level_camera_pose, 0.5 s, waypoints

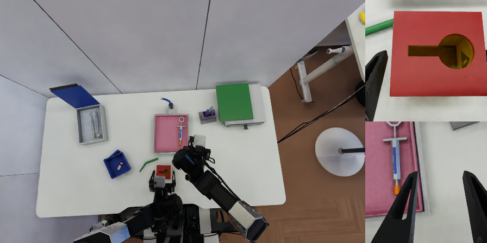R 48 807 79, 4 71 70, 99 6 -12, 42. L -97 906 -58, 3 61 79, 100 -2 -2, 88. Camera 960, -1 98 20, 100 1 0
R512702270504571570599506488042 L476726235503561579600498498088

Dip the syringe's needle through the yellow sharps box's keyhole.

R494711279503579562600500495041 L476727235502561579600499498088
